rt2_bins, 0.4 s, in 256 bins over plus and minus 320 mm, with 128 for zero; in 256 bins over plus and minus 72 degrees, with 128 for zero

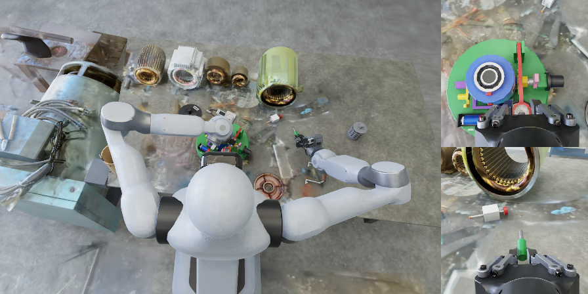R 564 -405 48, 78 15 -60, 20 -98 1, 16. L 439 -36 166, 30 -16 -94, -48 -88 0, 29. Camera -170 2 1291, 46 0 -89, 2 -100 1

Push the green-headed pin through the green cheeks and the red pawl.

0 128 128 128 128 128 128 255 129 128 127 128 128 128 214
